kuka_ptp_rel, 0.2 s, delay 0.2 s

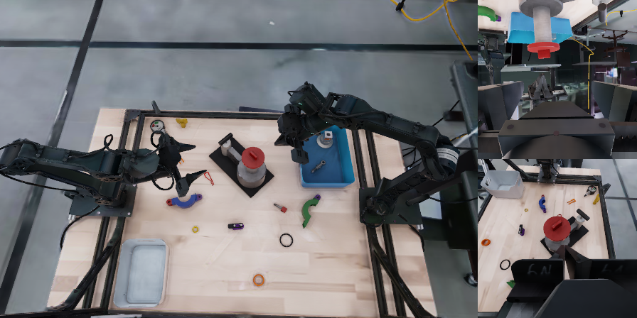R joints -26 87 79 -48 -20 -26, 128 -91 235, -5 62 -78, 100 9 0, 0. L joints -2 50 37 -13 -28 -9, 60 152 246, 42 -82 -38, 90 43 6, 80. Camera -297 23 1031, 42 1 -91, 3 -100 1

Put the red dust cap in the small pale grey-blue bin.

L: PTP_REL {A1 1.26, A2 10.77, A3 9.76, A4 -4.21, A5 -0.49, A6 -4.06}
